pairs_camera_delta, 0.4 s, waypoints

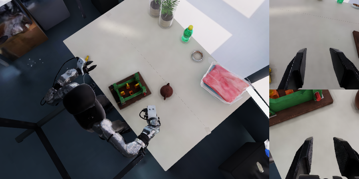R 95 139 1159, -8 -42 90, 99 -12 4, 33. L -277 -173 1234, 72 -49 49, 68 65 -35, 38. Camera 1257, -1 -26 -97

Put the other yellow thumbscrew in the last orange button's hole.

R: position x=+0 y=+0 z=+0 rotation rx=-0.1 ry=+0.0 rz=+0.1 grip=-1 | L: position x=-90 y=+8 z=+69 rotation rx=+1.5 ry=-14.7 rz=-24.3 grip=+1
